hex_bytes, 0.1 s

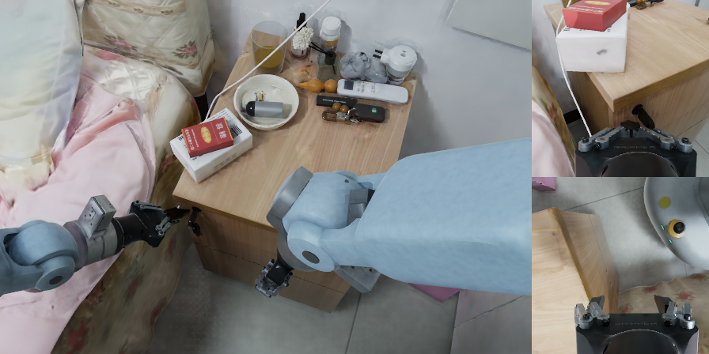R 28 731 212, -16 98 12, -55 1 -83, 75. L -145 851 357, 59 63 50, 64 0 -76, 0. Camera 791, 1 89 46, 100 -2 0

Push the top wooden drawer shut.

8008008008008008004757F980B7EF800800800FFF
